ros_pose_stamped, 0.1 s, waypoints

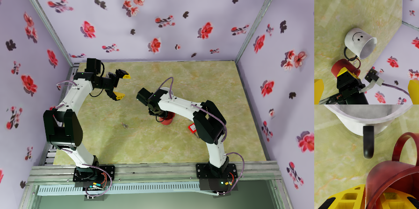R 302 -32 74, 33 -14 -94, -25 -97 5, 10. L 389 146 200, 27 -76 -59, 56 -38 74, 93. Camera -162 -8 947, 51 -1 -86, -2 -100 0
right_pose: {position: {x: 0.3016, y: -0.0318, z: 0.0742}, orientation: {x: 0.976, y: -0.121, z: 0.173, w: 0.048}}
right_gripper: {position: 0.0101}
left_pose: {position: {x: 0.3889, y: 0.1461, z: 0.2001}, orientation: {x: 0.829, y: 0.327, z: -0.017, w: 0.453}}
left_gripper: {position: 0.0932}

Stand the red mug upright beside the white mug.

right_pose: {position: {x: 0.3021, y: -0.0214, z: 0.0693}, orientation: {x: 0.981, y: -0.083, z: 0.167, w: 0.046}}
right_gripper: {position: 0.0000}
left_pose: {position: {x: 0.3889, y: 0.1461, z: 0.2004}, orientation: {x: 0.828, y: 0.330, z: -0.023, w: 0.453}}
left_gripper: {position: 0.0935}
